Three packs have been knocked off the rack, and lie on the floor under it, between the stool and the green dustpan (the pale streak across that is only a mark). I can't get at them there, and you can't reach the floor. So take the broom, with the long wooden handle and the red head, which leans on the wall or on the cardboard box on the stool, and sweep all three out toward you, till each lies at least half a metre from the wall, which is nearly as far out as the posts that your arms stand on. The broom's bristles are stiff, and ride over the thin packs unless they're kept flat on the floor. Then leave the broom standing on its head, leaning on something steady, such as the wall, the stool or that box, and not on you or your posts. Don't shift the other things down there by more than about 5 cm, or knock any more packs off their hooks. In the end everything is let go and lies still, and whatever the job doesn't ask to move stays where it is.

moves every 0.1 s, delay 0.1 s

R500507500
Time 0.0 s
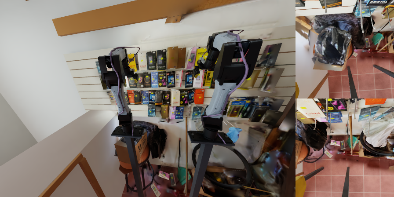C521 R602524412505587548599504484095 L461529437510589544598499479094

R499514501
R498527501500501500500
R497532502502502499500
R499526503504503498500
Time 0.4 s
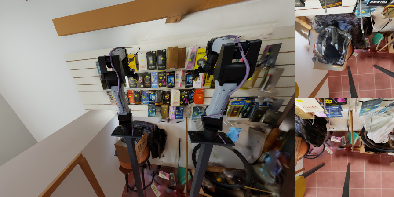C521 R602532411503590544599504483095 L461529437510589544598499479094

R499525507506503498500
R500526510507503498500
R499532510506503498500
R500521509506502498500
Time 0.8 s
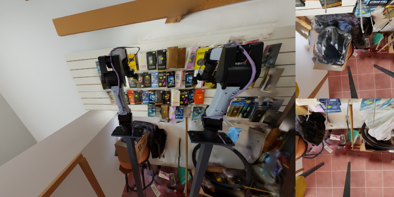C521 R601545410504590543598504482095 L461529437510589544598499479094

R501520511506502497500
R501522511507503497500
R499532509506503498500
R500522508505503498500
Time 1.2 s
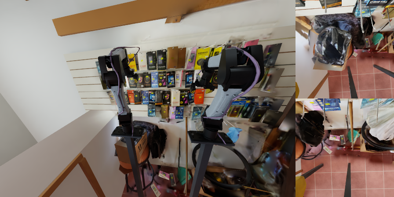C521 R600556411505590543598504481095 L461529437510589544598499479094

R500520510506503498494
R500521513507503498494
R499533510506503498500
R500523509505503499500
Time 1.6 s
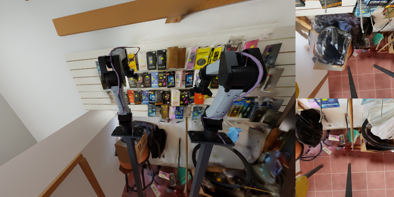C521 R599568411506590543598504479089 L461529437510589544598499479094

R501522511506503498500
R501524514507503498500
R499536512505503498500
R499527510503503499500
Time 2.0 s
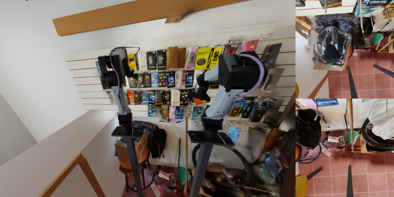C521 R598579412507590544597503477089 L461529437510589544598499479094

R500524512505503499500
R501525515506504498500
R500536512505504498500
R500527510504503499500
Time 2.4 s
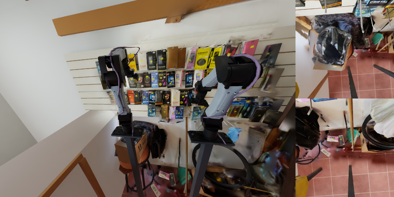C521 R597590412508590543597503475089 L461529437510589544598499479094

R500524514506503498493
R500524518508504498493
R498534516507504498500
R499525512506504498500
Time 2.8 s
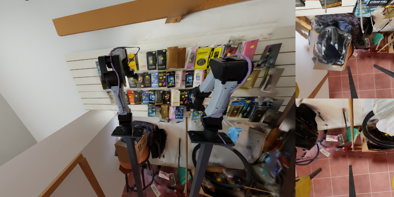C521 R596600413509590543597503474083 L461529437510589544598499479094

R500522516508504498495
R500523521511504497495
R498533518510504497500
R498524514508504498500
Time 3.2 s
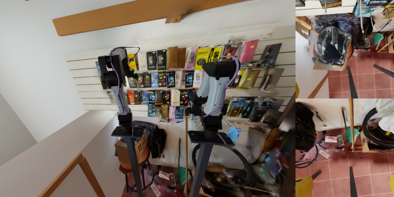C521 R595614414511590542596502472079 L461529437510589544598499479094

R500520519511504497495
R500520526514505497495
R498531522513505497500
R499522516510504498500
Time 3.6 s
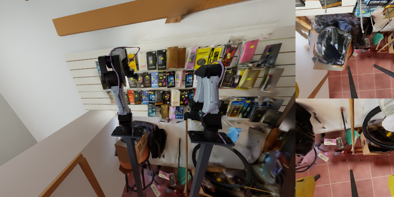C521 R593626415513589544595501470075 L461529437510589544598499479094

R500518522513505497495
R501518527516505497495
R499530525515505497500
R501532526515505496495
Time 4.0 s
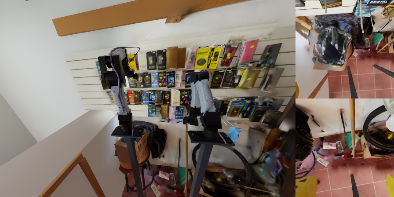C521 R592637416516586548595501468070 L461529437510589544598499479094

R503528532517506496495
R504519533518506496500
R508517534518506496495
R511518535517506495495
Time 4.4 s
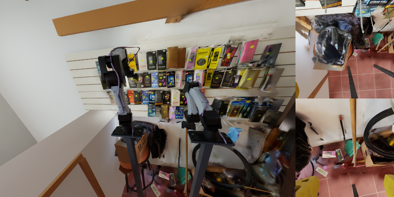C521 R592650422520581555594501465065 L461529437510589544598499479094

R513521533515506495500
R516519535515505495495
R519516537516505494495
R520514534514504494500
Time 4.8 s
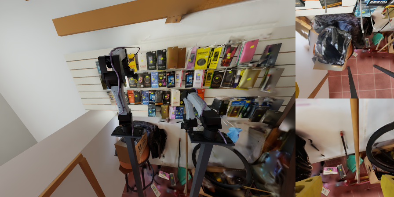C521 R594659433525572565592503462059 L461529437510589544598499479094

R523511535514504493500
R523507536514502492500
R520505532513501492500
R518503530512501493493
